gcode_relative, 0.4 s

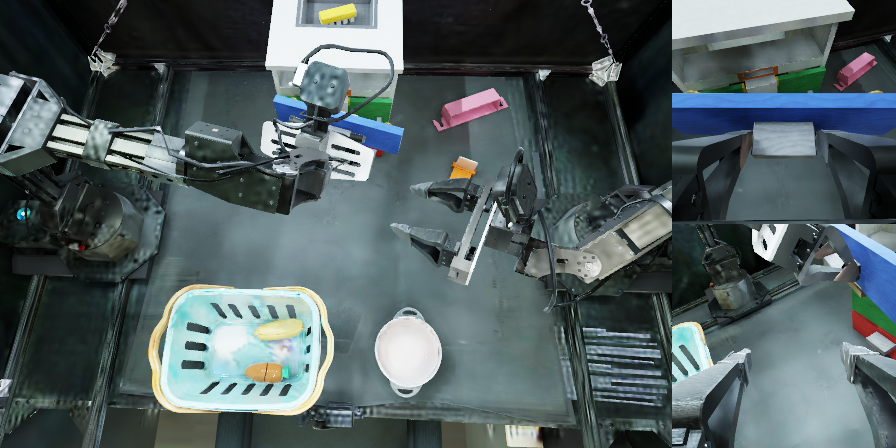R -34 -86 263, 40 90 -19, 88 -43 -20, 63. L 90 22 249, 74 -23 -63, -28 -96 1, 50. Camera -244 3 777, 34 2 -94, 3 -100 -1

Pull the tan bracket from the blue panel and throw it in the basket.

T1 G91 G1 X0.0 Y0.0 Z0.0 A0.0 B0.0 C0.0 S63.5
T2 G91 G1 X-11.8 Y-4.0 Z8.1 A-0.9 B1.7 C-15.6 S7.6
